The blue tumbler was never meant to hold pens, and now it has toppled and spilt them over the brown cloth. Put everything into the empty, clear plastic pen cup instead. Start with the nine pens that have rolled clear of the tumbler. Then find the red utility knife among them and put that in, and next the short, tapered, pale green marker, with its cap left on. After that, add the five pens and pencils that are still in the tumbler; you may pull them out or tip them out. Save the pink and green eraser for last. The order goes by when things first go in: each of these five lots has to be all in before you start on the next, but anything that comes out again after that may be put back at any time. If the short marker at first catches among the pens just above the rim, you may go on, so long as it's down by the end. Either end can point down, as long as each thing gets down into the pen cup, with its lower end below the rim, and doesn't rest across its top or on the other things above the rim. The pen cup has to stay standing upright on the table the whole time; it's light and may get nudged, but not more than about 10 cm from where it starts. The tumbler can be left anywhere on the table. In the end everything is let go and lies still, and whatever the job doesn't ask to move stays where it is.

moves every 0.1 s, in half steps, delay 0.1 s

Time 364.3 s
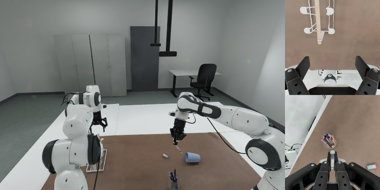C521 R552668451476590464445518582009e629607373 L417665477505599485599497511088e428609370

R523504425494500528491
R525510426496500530491
R521514427496500532491
R517518435496500530491
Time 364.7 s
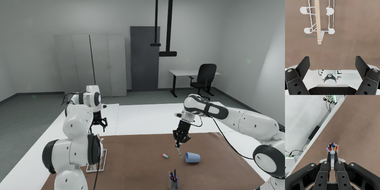C521 R553666442463583459438511578009e631606363 L417665477505599485599497511088e428609370

R518524441496500530491
R514528447496502530491
R511530451496502528491
R513528457496504524491
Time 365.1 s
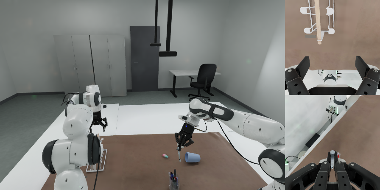C521 R554667436452575454433503575009e632606357 L417665477505599485599497511088e428609370

R512530465499506518491
R510530473499506514491
R510530477499508512491
R508532478499508512491
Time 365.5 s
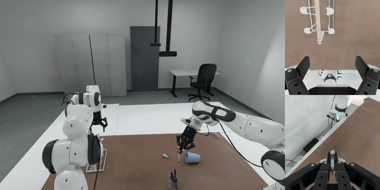C521 R554669433447569451431498573009e634606355 L417665477505599485599497511088e428609370

R507530480499510510491
R507526484502510506491
R507522486502510502491
R507516488502510500491
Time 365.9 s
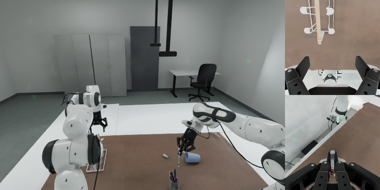C521 R554671431444566450431496572009e634606355 L417665477505599485599497511088e428609370

R507514488502512500491
R507514490502512500491
R509514491502512500491
R509514489502510500491
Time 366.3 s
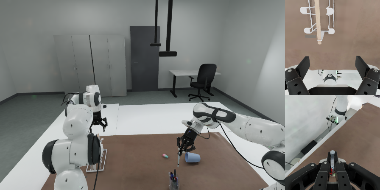C521 R554672431443566451431495573009e634606354 L417665477505599485599497511088e428609370

R509512487500508498491
R507510490
R502506494
hold
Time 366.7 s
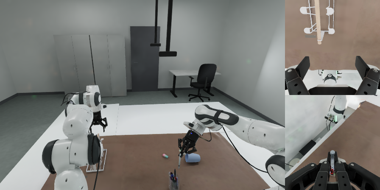C521 R555673430441567454434494575009e634607350 L417665477505599485599497511088e428609370

R498500504
R498498506
R498498506
R498498506
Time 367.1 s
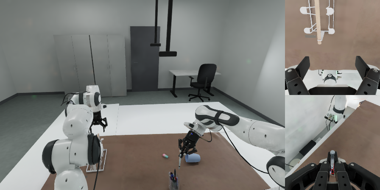C521 R556673429441567454435494576009e635607349 L417665477505599485599497511088e428609370

R498498506
R498498506
R498498506
R498498506
R498498506
R498500506
hold
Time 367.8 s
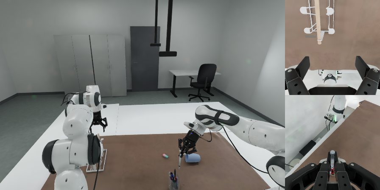C521 R555673430441567454435494576009e635607349 L417665477505599485599497511088e428609370

hold
hold
hold
R502498496
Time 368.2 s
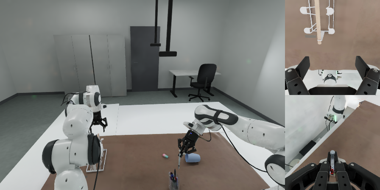C521 R555673430441566454435495576009e634607351 L417665477505599485599497511088e428609370

R502498496
R504498496
R504500496
R504500496
hold
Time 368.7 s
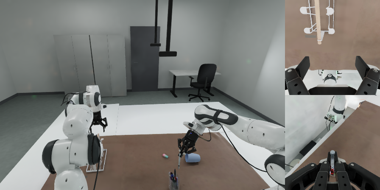C521 R555673430441566453434495575009e634607351 L417665477505599485599497511088e428609370

hold
R502516500504498498491
R500530502506496498491
R500560502506496498491
R502588502506498498491
R504612502
R506620502
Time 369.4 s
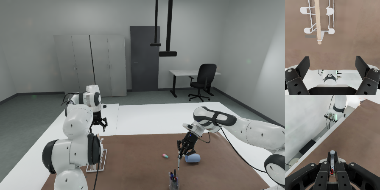C521 R554678430442567454434495575009e634606352 L417665477505599485599497511088e428609370

R506620500
R504610500
R500584500
R498572500
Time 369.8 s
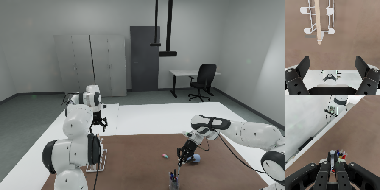C521 R556694431443568454434495575009e633606356 L417665477505599485599497511088e428609370

R496562500
R496558500
R494552498
R492546497
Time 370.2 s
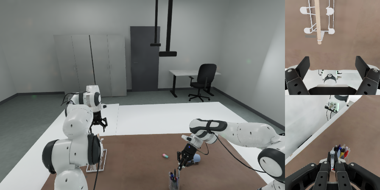C521 R557701431443568454434496575009e632606359 L417665477505599485599497511088e428609370

R492540497
R492536497
R492536497
R490536495
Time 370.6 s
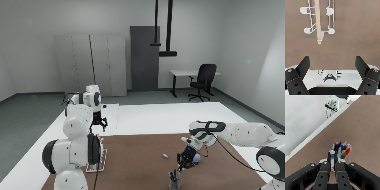C521 R557705431444568453434496575009e632606361 L417665477505599485599497511088e428609370

R490536495
R490530495
R492524495502498502514
R492520495502498502511
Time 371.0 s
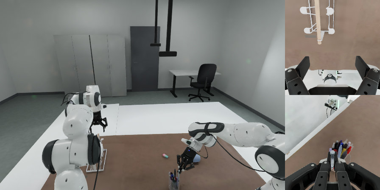C521 R557708431443568453434496575009e632606362 L417665477505599485599497511088e428609370

R492516497504498502511
R492516497
R492516497
R492514495
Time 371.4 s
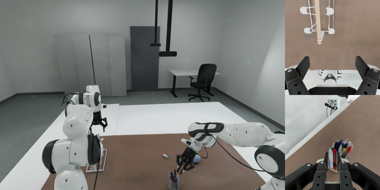C521 R557708431444568454433495574020e632606363 L417665477505599485599497511088e428609370

R494510496
R498506498
hold
hold
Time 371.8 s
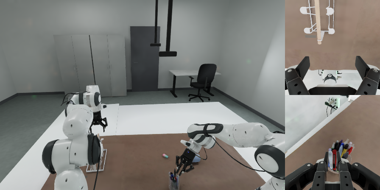C521 R556710430444568454433494574020e632606363 L417665477505599485599497511088e428609370

hold
hold
hold
hold
